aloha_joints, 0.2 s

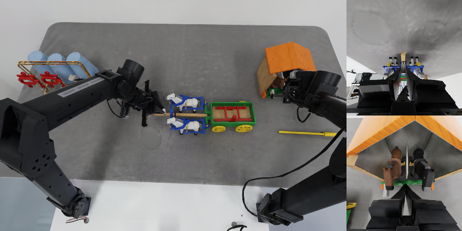R joints -21 101 57 -6 -15 -15, 423 -425 55, 64 2 -77, 0 -100 -2, 0. L joints -24 105 72 -37 33 -121, 323 46 83, 1 -61 -79, 100 2 -1, 11. Camera 3 -16 717, 43 3 -90, 3 -100 -2
[-0.416, 1.840, 1.261, -0.649, 0.582, -2.115, 0.12, -0.364, 1.770, 0.995, -0.100, -0.261, -0.267, 0.00]

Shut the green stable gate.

[-0.416, 1.840, 1.262, -0.649, 0.582, -2.115, 0.00, -0.362, 1.764, 0.991, -0.061, -0.246, -0.254, 0.00]
